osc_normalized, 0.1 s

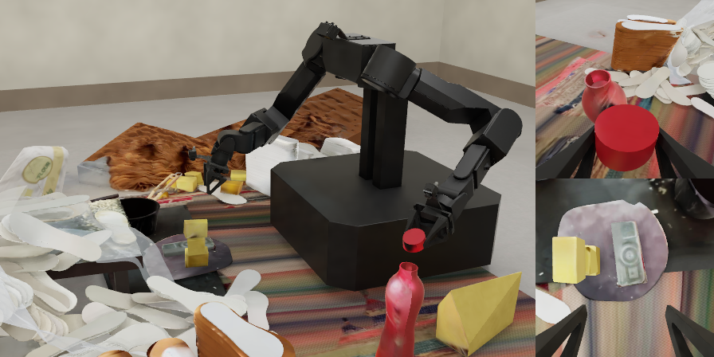R 436 -172 236, 39 -5 -92, -15 -99 -1, 76. L 99 537 307, 83 38 -41, 43 -90 2, 53. Camera 909 1684 962, -32 -88 -34, -94 35 0

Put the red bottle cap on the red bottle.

[0.000, 0.000, 0.000, 0.000, 0.000, 0.000, -0.54, 0.025, 0.031, 0.009, 0.023, -0.065, 0.003, 0.15]
